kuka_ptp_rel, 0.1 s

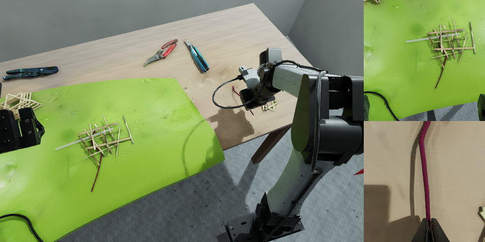R joints -19 108 68 -33 -7 -24, 382 -339 35, 31 3 -95, 10 -99 0, 4. L joints 13 77 98 -84 7 11, 275 273 315, 46 0 -89, 0 -100 1, 98. Camera 0 8 717, 48 -13 -87, -26 -96 0

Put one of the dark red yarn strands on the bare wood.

R: PTP_REL {A1 -0.33, A2 0.29, A3 -0.11, A4 0.29, A5 -0.02, A6 -0.36}
R: GRIP(0.0)
L: GRIP(98.2)
